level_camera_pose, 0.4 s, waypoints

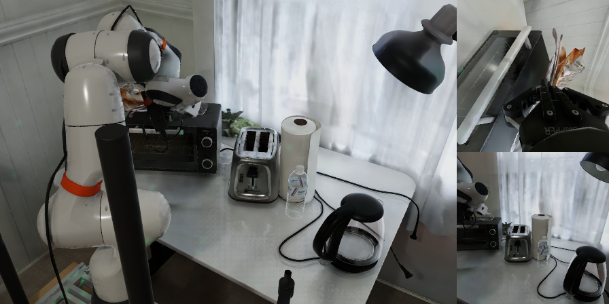R -267 676 1341, -53 56 64, -37 -83 42, 6. Camera 923, 0 54 84, 100 0 0
R433669585447556564463417542006

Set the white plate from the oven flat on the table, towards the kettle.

R433667584445554564465416541000
